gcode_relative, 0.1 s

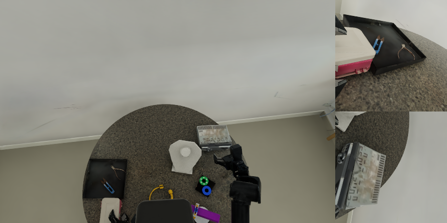R 462 -330 171, 78 22 -58, 27 -96 0, 107. L 182 235 60, 76 36 -54, -16 -70 -69, 66. Camera 48 -6 1388, 48 -3 -88, -4 -100 1

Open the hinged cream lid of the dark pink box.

T2 G91 G1 X-0.5 Y2.1 Z0.0 A0.0 B0.0 C0.0 S65.9
